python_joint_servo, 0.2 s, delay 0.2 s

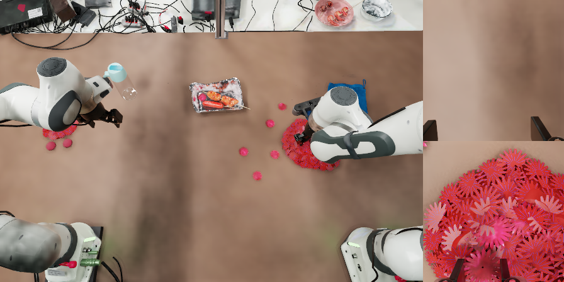R joints 11 8 13 -150 -6 157 10, 390 -336 64, 0 0 -100, 31 -95 0, 35. L joints -14 -13 -2 -151 0 138 -17, 400 416 181, 0 0 -100, 1 -100 0, 87. Camera -2 4 1070, 36 3 -93, 2 -100 -2
right.servo_j([0.196, 0.136, 0.234, -2.614, -0.100, 2.745, 0.180])
right.gripper.move(0.035)
left.servo_j([-0.253, -0.231, -0.039, -2.637, 0.000, 2.406, -0.292])
left.gripper.move(0.087)

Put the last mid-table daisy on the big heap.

right.servo_j([0.193, 0.134, 0.242, -2.613, -0.089, 2.741, 0.179])
right.gripper.move(0.000)
left.gripper.move(0.088)
